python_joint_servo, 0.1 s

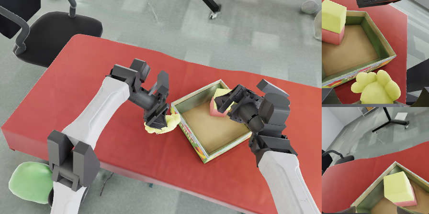R joints 7 115 90 0 -18 26, 558 -107 180, 82 42 -39, 18 -83 -52, 74. L joints -7 139 133 -75 55 52, 454 74 126, -1 -83 -56, -90 -24 37, 43. Camera 151 2 770, 49 14 -86, 28 -96 0
right.servo_j([0.129, 1.999, 1.577, 0.006, -0.314, 0.459])
right.gripper.move(0.074)
left.servo_j([-0.120, 2.423, 2.324, -1.315, 0.967, 0.909])
left.gripper.move(0.043)

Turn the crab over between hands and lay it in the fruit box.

right.servo_j([0.085, 1.933, 1.464, 0.111, -0.481, 0.633])
left.servo_j([-0.107, 2.347, 2.160, -1.092, 1.109, 0.588])
left.gripper.move(0.000)
